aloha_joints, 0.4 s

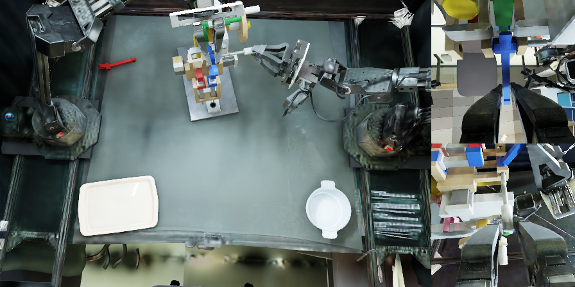R joints -16 -24 56 5 -34 -94, 115 -80 285, 29 96 0, 1 0 100, 12. L joints 30 25 -41 -51 111 -90, 66 19 328, -72 -17 -67, 22 -98 1, 8. Camera -303 -5 972, 27 2 -96, 4 -100 -1
[0.525, 0.432, -0.708, -0.882, 1.932, -1.579, 0.13, -0.272, -0.412, 0.984, 0.081, -0.598, -1.638, 0.19]

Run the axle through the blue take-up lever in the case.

[0.525, 0.432, -0.708, -0.882, 1.932, -1.579, 0.00, -0.240, -0.375, 0.957, 0.149, -0.613, -1.686, 0.00]
